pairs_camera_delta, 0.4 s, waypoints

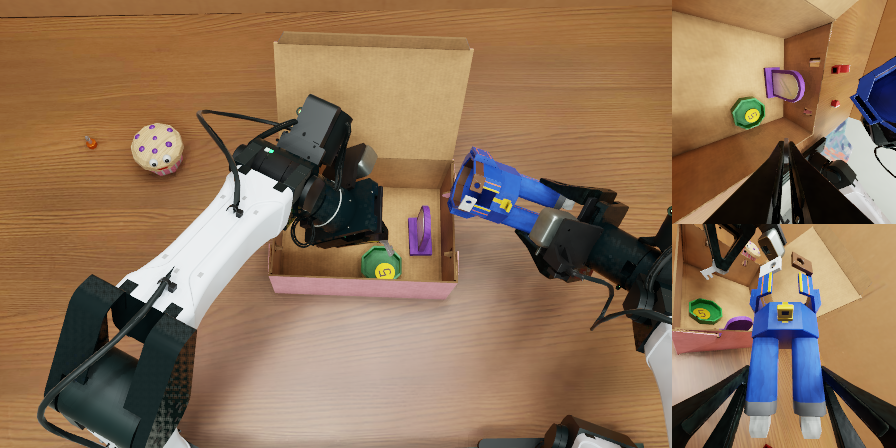R 254 -19 780, -62 -49 62, 33 -87 -37, 65. L 57 12 813, 63 32 71, 78 -20 -60, 3. Camera 902, 0 -35 -94

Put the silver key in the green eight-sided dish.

R: position x=+0 y=+0 z=+0 rotation rx=+0.1 ry=+0.0 rz=+0.0 grip=-41 | L: position x=+0 y=+12 z=+31 rotation rx=-0.3 ry=-0.2 rz=+0.0 grip=-3
